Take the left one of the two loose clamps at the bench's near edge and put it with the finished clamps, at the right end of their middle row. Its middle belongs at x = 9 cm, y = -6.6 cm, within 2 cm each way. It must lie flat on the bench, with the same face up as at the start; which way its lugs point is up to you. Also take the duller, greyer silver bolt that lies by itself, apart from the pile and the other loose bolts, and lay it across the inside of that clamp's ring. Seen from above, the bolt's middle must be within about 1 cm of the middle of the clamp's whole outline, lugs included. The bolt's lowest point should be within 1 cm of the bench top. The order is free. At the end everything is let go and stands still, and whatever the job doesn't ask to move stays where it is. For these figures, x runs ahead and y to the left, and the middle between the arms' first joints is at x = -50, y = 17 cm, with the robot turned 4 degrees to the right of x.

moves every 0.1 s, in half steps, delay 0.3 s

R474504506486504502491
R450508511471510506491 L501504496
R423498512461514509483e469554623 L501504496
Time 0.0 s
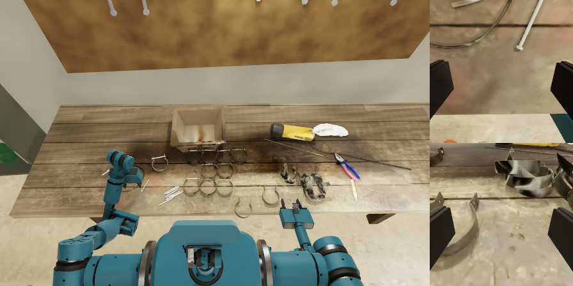C556 R603810367502540592600502497072e603790225 L396806389502600501600498498072e388781334

R404496508453516511485e441558669
R397490500450516511480
R393488495452516512484
R394492486452518512488e394490665
R397498479449518513492e416474649
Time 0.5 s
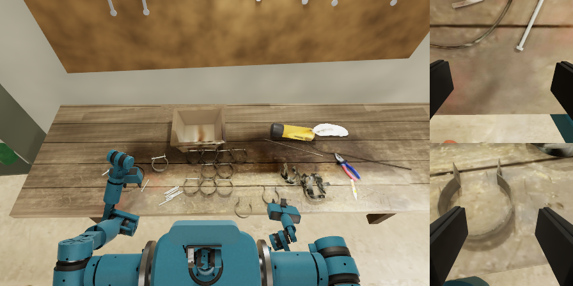C556 R587814367509572569598505482047e592799251 L396806389502600501600498498072e388781334

R415504479456514510500
R424512475460514511500
R450516477470510508500e481484548
R474514489483506503500e504494530
R489512495490504500500
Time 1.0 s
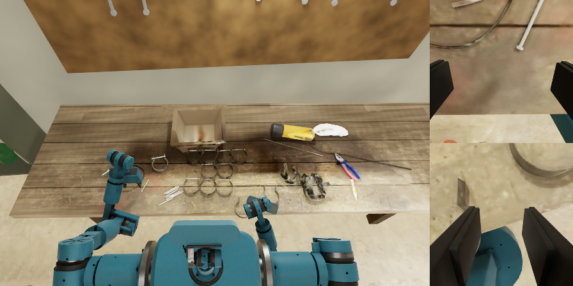C556 R561815360508596527593502465032e565797288 L396807389502600501600498498072e388781334

R495508497493500500500
R498504496e516502509
Re517504507
hold
hold
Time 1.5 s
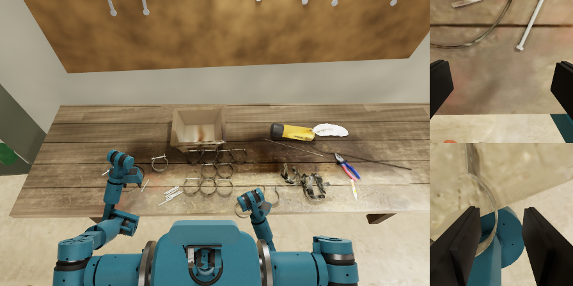C556 R555819357506599512592500460031e563794295 L396807389502600501600498498072e388781334

hold
hold
hold
R494510501
R489520502
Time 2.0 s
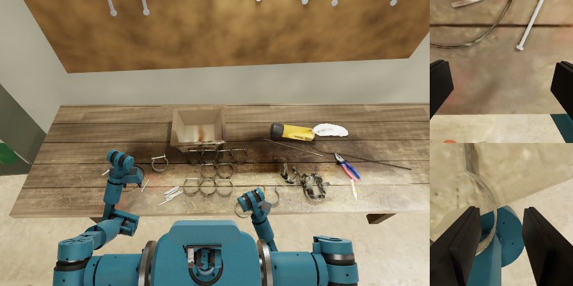C556 R555819357506599512592499460031e565795295 L396807389502600501600498498072e388781334

R494520501e532508503
R498516499e543510509
R504514501
R502514501
R502512501e534506507
R501510498e541506512
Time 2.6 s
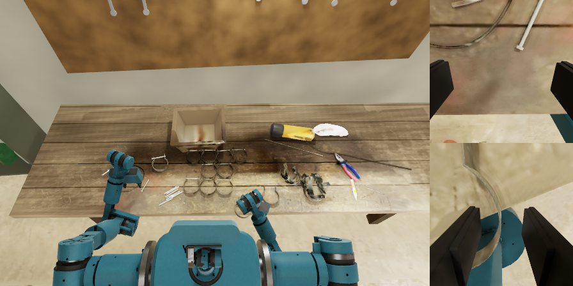C556 R554823357506599512592499460031e570796295 L396807389502600501600498498072e388781334

R504504501500498500469
R502502501500500500469
R500500500500500500483
R500500500500500500495
R500500500500500500495
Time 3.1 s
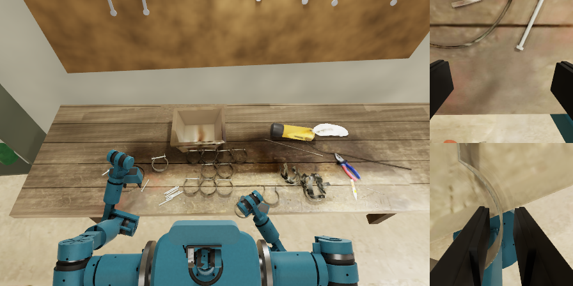C556 R553825357505599512592500460012e575797297 L396807389502600501600498498072e388781334

R500500500500500500495
R500476500
R500450500
R498442503
R498442503e502482548
R498468503e511490533
R502492504
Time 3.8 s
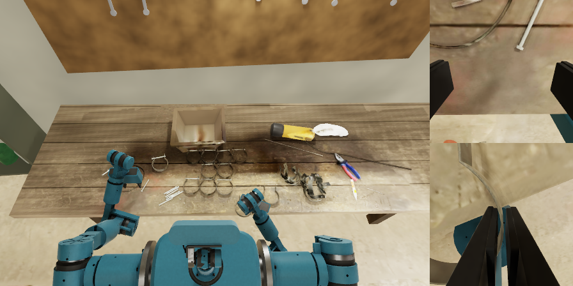C556 R554819357506599512592499460006e574796300 L396807389502600501600498498072e388781334

hold
hold
R499498526500510500495
R497498552500518500495
R498496579500528500495
R498494599500538500495e506462578
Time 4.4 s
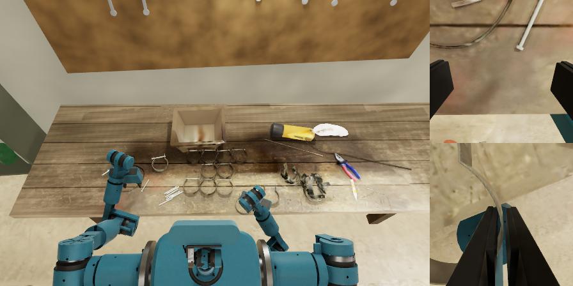C556 R553813358506599512591500459006e574793307 L396807389502600501600498498072e388781334

R496492610500540500495e512454587
R501492616501540498495
R499492615501540498495
R496492615500540500495
R496500595500536500495e506436571
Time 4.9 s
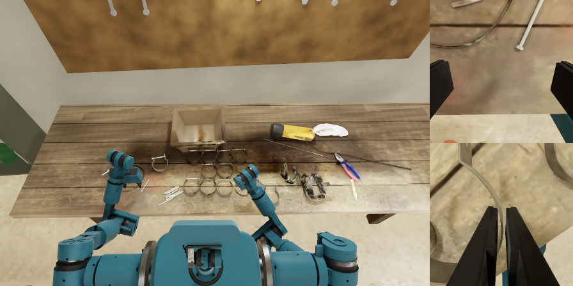C556 R553812383510599509573499432006e573783324 L396807389502600501600498498072e388781334

R499506578500532500495e513444558
R505526548501516498495
R500542520
R500544503
R501536498e522506501
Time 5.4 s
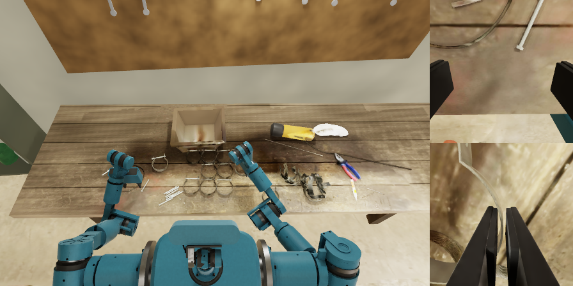C556 R552814409512599506547500412006e572769341 L396807389502600501600498498072e388781334

R500526500e527502504
R507518500
R503512500
R500510500
R500506500
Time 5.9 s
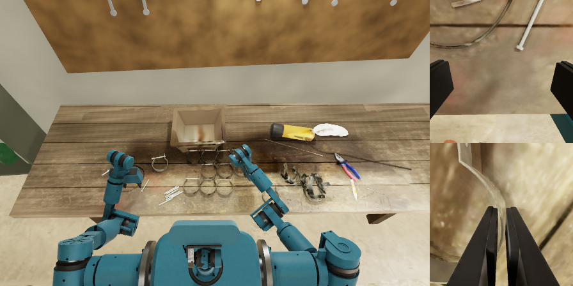C556 R552823410512599506546500411006e575769342 L396807389502600501600498498072e388781334

Re513496506
Re513496506
hold
hold
hold
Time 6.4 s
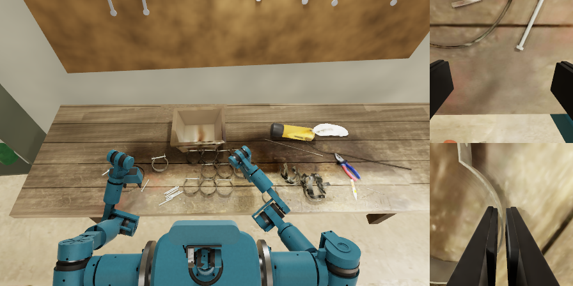C556 R552825410512599506546500411006e576770341 L396807389502600501600498498072e388781334

hold
hold
R500500500500500500517
R500500500500500500517
R500500500500500500509
hold
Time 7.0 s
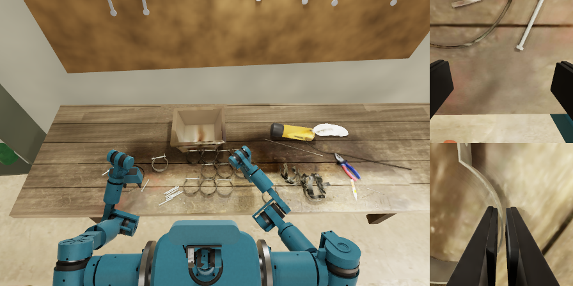C556 R552825410512599506546500411009e577770342 L396807389502600501600498498072e388781334

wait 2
R500470500
R500442500
R531430488500494500515
R561428472500488500515
R587456464502484501527e586524490
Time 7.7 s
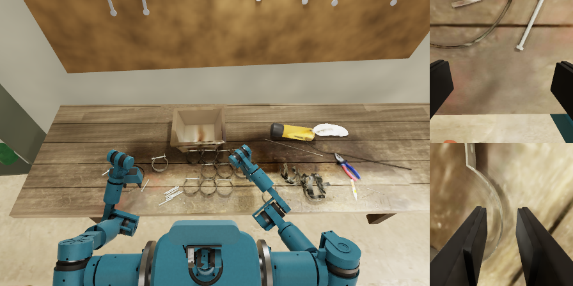C556 R552821410513599506546500411022e579769342 L396807389502600501600498498072e388781334

R605484457502480501523e602536477
R594494461500484500523
R568496470500488500512
R535496486500494500500
R510500497
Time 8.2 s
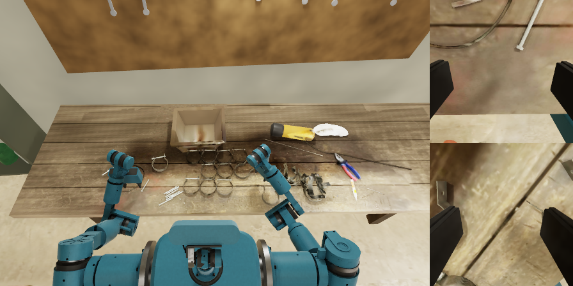C556 R572808401511599508559500419064e594773341 L396807389502600501600498498072e388781334

hold
hold
L514512512522514496484
L525524523543528491485
L526532519547530492478
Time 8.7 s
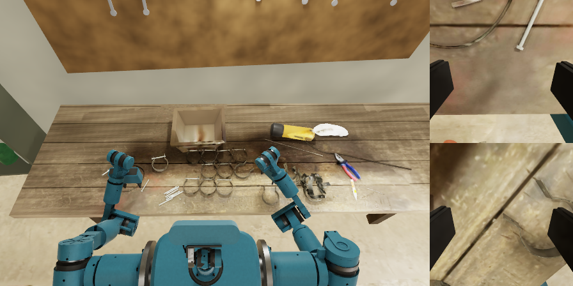C556 R578807398511599509562500421072e600775338 L396807389502600501600498498072e388783332

L527532517547530492482
L525534513543530494479
L531538512541524490484
L526544501524514490493e673486454
L517548493506502495500e549504459
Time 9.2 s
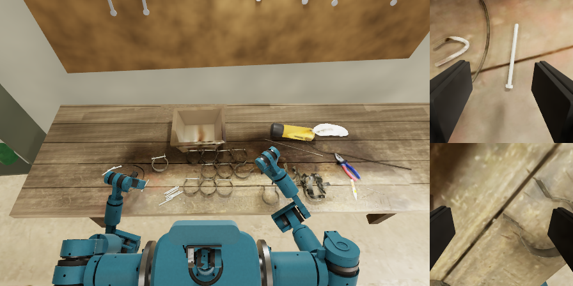C556 R578807398511599509562500421072e600775338 L402812396512591538595500470039e393794314

L505528496
L500514497
L501506498e472512487
Le473510490
L497502498
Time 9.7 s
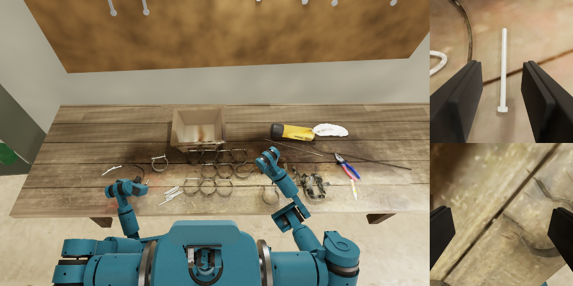C556 R578807398511599509562500421072e600775338 L405820397519585550593501463028e423795304

hold
hold
hold
hold
L500512500
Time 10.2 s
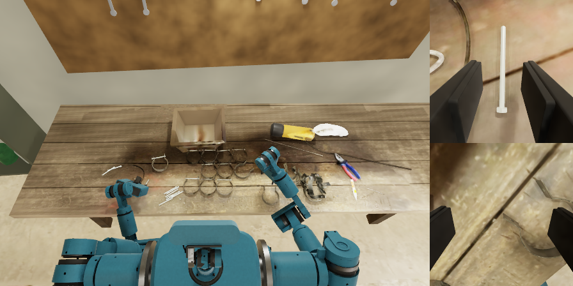C556 R578807398511599509562500421072e600775338 L405821397519585549593501463028e420797302

L502522501
L501520498e455516480
L500514500e443518479
L497514498
L498510499
L501506498500502500472e477506494
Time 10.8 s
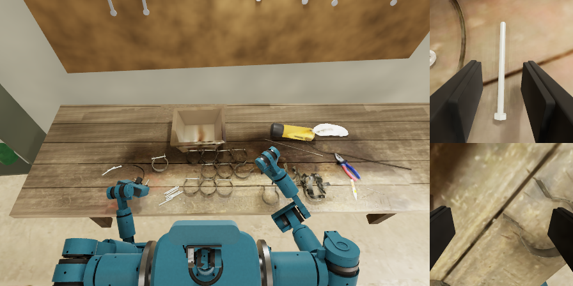C556 R578807398511599509562500421072e600775338 L405824397519584550593500463028e416798300

L501502498500502500472e479504495
L498502499500502500485
hold
hold
hold
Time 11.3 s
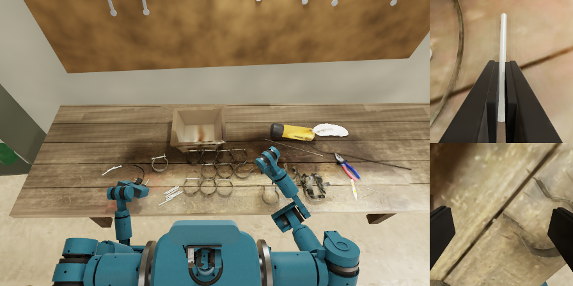C556 R578807398511599509562500421072e600775338 L405826397520585550592501462004e410800298

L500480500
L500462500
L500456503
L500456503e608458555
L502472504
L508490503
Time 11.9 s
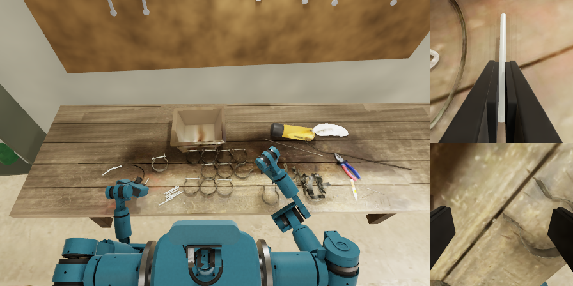C556 R578807398511599509562500421072e600775338 L405821396520585549592500461004e412799301

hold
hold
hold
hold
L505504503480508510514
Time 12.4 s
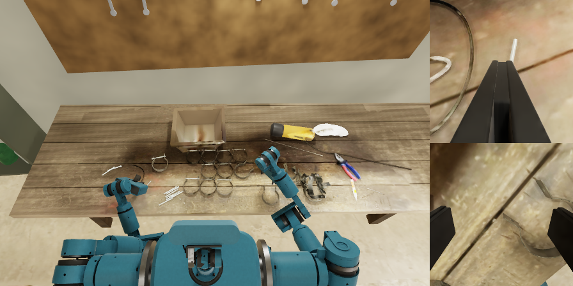C556 R578807398511599509562500421072e600775338 L406817397520585549592500461000e424793308

L509508504459516523512
L510502510458520524516e440472588
L509502509458520524511e434468583
L501508506466516520509
L503510507478510514506
L500518503491504506500e471496514
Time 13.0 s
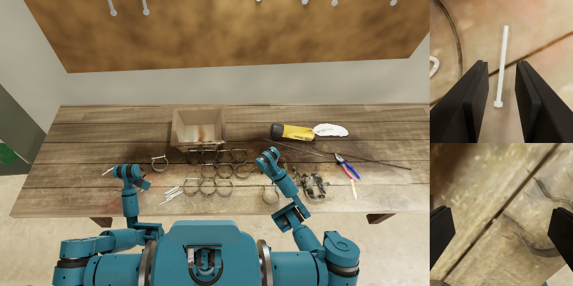C556 R578807398511599509562500421072e600775338 L408818397511597521587501451021e417789321

L500522503e463510496
L496520499
L498510499
L500504500
Le486500502
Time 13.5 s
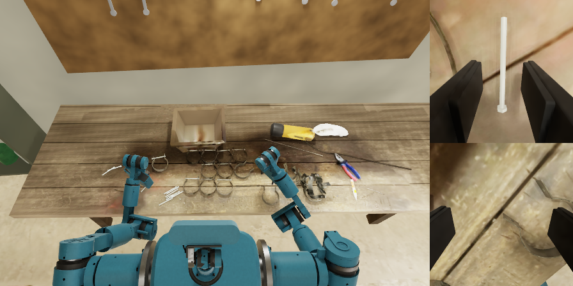C556 R578807398511599509562500421072e600775338 L408823398504600507584501445028e409786329

Le486500502
hold
hold
hold
L500506500
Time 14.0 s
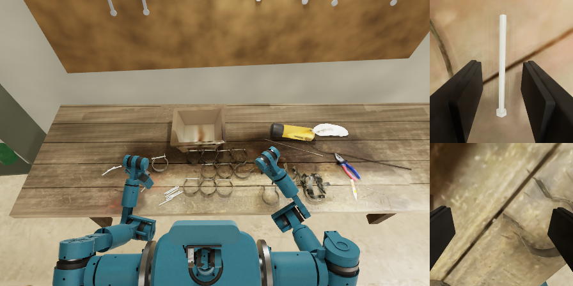C556 R578807398511599509562500421072e600775338 L408824398504600507584501445028e407786328

L500512500
L501512498
L500512497e474504499
L500510500e468504500
L496508499
L498504499
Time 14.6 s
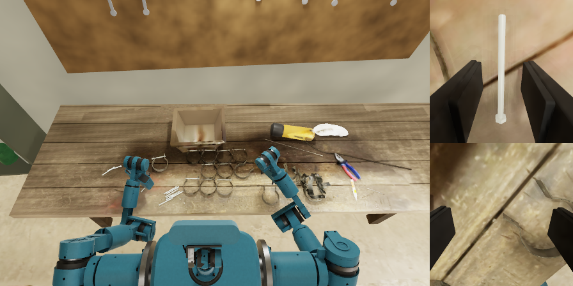C556 R578807398511599509562500421072e600775338 L409826398504600507584501445028e407787327

hold
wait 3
L500502500
L500502500500500500472
L500500500500500500472
L500500500500500500485
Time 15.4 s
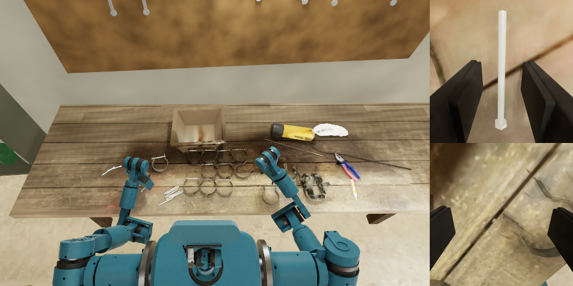C556 R578807398511599509562500421072e600775338 L408827398504600507584501445028e403788327

hold
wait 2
L500478500
L500456500
L500448503e484482526
L500448503e480482528
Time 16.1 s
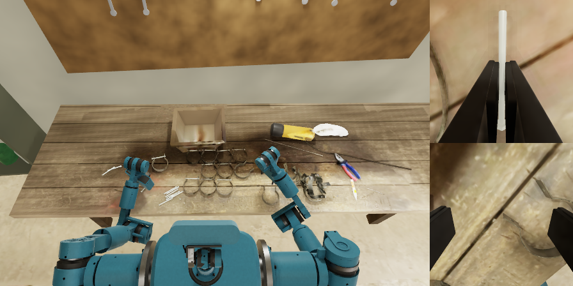C556 R578807398511599509562500421072e600775338 L408827397504600507584501445004e403787327

L498470503
L500494503
hold
hold
L525498493
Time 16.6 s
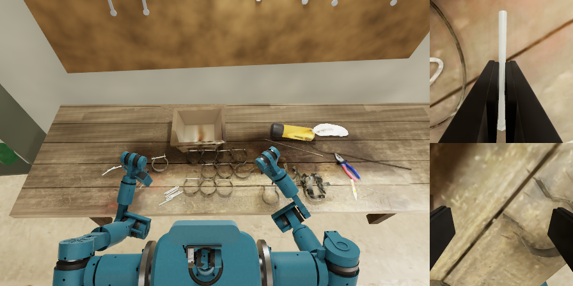C556 R578807398511599509562500421072e600775338 L408816398504600507584501445004e402784332

L549498486
L579500478500504500497
L601500471e541506490
L612498470498504499497e540504492
L614498468
L616498468500504500497
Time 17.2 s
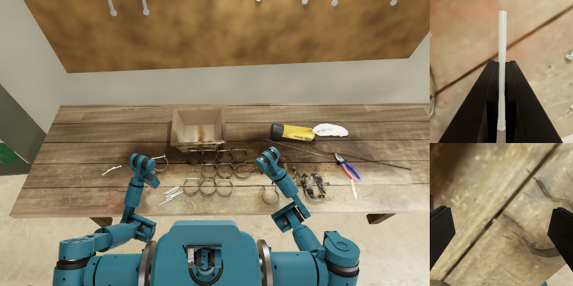C556 R578807398511599509562500421072e600775338 L421816394504600507583501445004e409785330

L618498466e541496495
L618498466500504500497e532492500
L612498467500508500497
L615498466
L616498468500504500497e545480505
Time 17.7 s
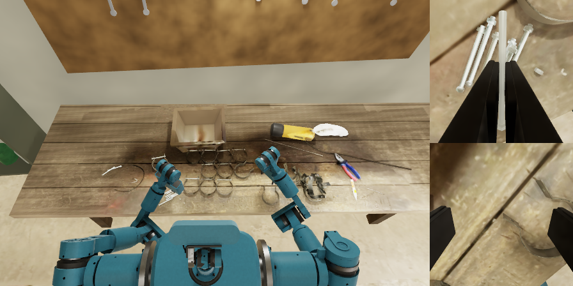C556 R578807398511599509562500421072e600775338 L453815385504600506582500443004e423784328

L616496468e525472523
L611496468502504501497
L601500471502506501497
L589504475e511454547
L555522485
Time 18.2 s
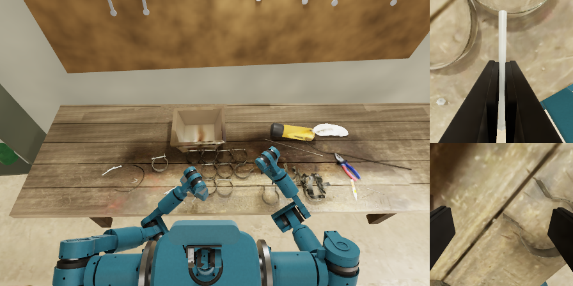C556 R578807398511599509562500421072e600775338 L485815376505600506580500440004e434779330

L525540496
L511540495
L501534498
L500526500
L498518499
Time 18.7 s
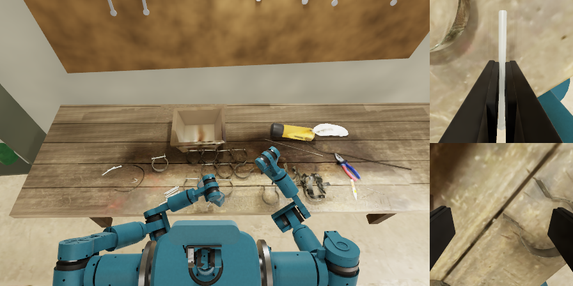C556 R578807398511599509562500421072e600775338 L502821371505600506579500438004e437773335

L498514499
L500512500
L500506500
hold
hold
